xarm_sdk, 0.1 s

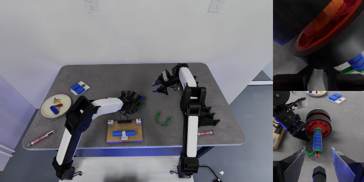R 454 -171 155, -2 87 -50, 100 2 1, 45. L 408 -49 27, 57 -18 -80, 53 -66 53, 8. Camera -126 -53 815, 64 -1 -76, -1 -100 0
right.set_servo_cartesian([454.3, -171.3, 155.2, 179.4, -60.2, 91.9])
right.set_gripper_position(434)
left.set_servo_cartesian([407.6, -49.3, 26.8, 146.7, -16.2, 49.3])
left.set_gripper_position(73)

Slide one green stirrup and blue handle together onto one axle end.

right.set_gripper_position(447)
left.set_servo_cartesian([407.6, -46.4, 26.9, 146.7, -16.2, 49.1])
left.set_gripper_position(0)
